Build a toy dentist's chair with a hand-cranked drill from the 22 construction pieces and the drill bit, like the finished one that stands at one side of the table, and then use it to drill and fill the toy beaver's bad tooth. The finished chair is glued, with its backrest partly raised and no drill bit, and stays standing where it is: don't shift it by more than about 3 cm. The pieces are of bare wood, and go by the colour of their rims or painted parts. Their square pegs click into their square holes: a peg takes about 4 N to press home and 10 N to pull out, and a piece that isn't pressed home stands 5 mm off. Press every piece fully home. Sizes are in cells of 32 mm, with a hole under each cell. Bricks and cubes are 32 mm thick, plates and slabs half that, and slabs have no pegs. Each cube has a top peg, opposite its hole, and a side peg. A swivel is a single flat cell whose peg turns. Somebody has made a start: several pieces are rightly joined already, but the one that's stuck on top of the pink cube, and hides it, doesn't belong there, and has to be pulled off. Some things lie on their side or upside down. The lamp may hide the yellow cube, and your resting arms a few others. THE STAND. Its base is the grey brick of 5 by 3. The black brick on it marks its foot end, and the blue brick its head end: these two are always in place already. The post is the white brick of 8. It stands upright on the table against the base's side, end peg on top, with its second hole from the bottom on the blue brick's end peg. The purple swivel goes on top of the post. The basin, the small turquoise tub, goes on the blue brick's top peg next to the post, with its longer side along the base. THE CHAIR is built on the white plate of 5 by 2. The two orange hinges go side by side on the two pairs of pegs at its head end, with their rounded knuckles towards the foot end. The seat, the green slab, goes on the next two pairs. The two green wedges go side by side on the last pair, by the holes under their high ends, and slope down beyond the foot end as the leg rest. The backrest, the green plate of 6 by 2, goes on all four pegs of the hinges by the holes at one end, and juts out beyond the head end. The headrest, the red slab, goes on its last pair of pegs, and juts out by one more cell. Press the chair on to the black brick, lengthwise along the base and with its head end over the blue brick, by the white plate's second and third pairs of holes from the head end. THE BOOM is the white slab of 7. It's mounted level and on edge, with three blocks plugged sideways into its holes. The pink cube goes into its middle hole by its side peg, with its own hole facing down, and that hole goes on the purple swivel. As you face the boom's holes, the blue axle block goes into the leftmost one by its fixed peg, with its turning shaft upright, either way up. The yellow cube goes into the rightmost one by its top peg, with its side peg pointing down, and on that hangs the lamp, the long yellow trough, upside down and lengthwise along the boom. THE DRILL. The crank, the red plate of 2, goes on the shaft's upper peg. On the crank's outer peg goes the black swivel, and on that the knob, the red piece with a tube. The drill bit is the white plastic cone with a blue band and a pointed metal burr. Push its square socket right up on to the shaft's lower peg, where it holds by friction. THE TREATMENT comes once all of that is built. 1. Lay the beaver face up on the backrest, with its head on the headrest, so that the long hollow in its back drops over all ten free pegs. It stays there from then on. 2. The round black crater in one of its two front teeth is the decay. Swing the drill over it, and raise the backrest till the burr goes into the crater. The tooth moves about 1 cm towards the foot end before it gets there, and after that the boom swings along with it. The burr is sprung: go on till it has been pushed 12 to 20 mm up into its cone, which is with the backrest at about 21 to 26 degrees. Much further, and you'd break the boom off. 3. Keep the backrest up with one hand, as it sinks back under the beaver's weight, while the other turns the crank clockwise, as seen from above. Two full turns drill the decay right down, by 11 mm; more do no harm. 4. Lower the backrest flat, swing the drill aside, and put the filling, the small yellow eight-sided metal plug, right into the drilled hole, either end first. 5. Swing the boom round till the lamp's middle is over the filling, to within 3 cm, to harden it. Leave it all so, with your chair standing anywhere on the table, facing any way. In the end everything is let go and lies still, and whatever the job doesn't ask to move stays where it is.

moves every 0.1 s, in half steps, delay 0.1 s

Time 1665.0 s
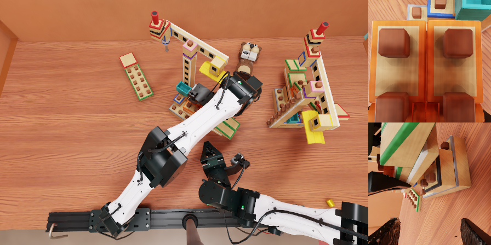C570 R520674294480533592529592473049 L516674325464590526558499582063

R507500503 L494504497503500507490
R507500503 L494504497503502507490
R507500503 L494504497503502507490
R507500503 L493504497502500509490
R507500503 L493504495502500509490
R506500503 L494504497503500507490
R504500503 L494504497503502507490
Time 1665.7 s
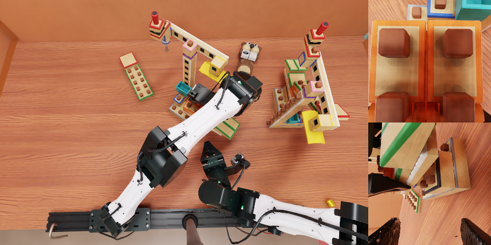C570 R521674294482533593529592473049 L516674325464590526558499582063

L494504497503502507490
L493504497502500509490
L493504495502500509490
L494504497503500507490
L494504497503502507490
L494504497503502507490
L493504497502500509490
L493504495502500509490
L494504497503500507490
L494504497503502507490
L494504497502502509490
L493504497502500509490
L491508496505504507490
L489514496505506507490
